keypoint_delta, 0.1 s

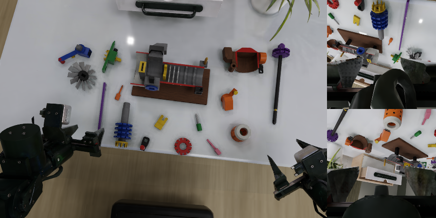R 297 575 36, -32 57 76, -86 16 -48, 77. L -192 588 90, 34 75 56, -94 32 15, 81. Camera 773, 0 97 24, 100 0 0

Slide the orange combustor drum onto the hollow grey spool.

R516526516459502496480495478 L503528529526523457512510461
